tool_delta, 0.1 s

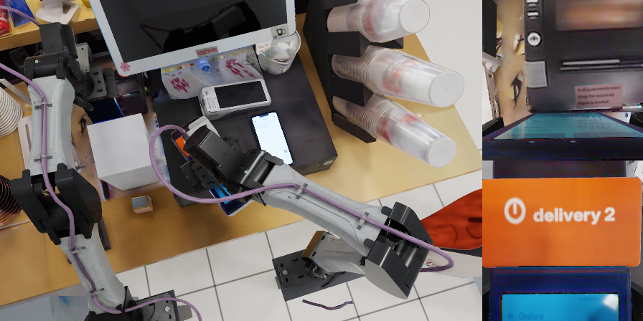R -74 784 295, -36 80 48, 80 0 60, 82. L -361 800 472, -9 93 37, 97 0 23, 89. Camera 963, 0 94 35, 100 0 0

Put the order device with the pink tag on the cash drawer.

R517554476496500506459 L500500500500500500501
